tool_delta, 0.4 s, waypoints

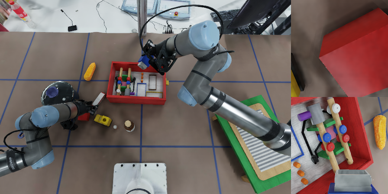R 18 534 403, -51 79 34, -72 -61 33, 50. L -293 763 243, 24 87 43, -87 -1 49, 42. Camera 788, 1 93 36, 100 -1 0

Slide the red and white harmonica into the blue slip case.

R500500500500500500460 L500499510500500500501
